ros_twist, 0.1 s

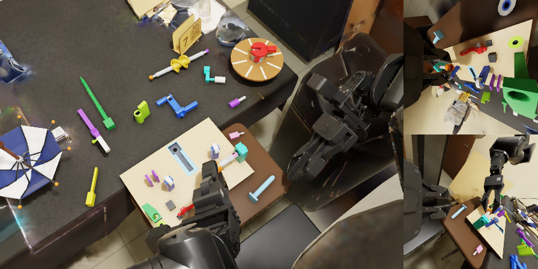R 200 -123 59, -14 84 -52, 72 -27 -63, 15. L 317 13 70, 58 -49 -65, 75 1 67, 23. Camera 134 182 787, 35 -24 -91, -58 -82 0

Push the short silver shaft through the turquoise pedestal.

right_twist: {linear: {x: 0.000, y: 0.000, z: 0.000}, angular: {x: 0.00, y: 0.00, z: 0.00}}
right_gripper: {position: 0.016}
left_twist: {linear: {x: 0.005, y: -0.021, z: 0.001}, angular: {x: 0.00, y: 0.00, z: 0.00}}
left_gripper: {position: 0.000}
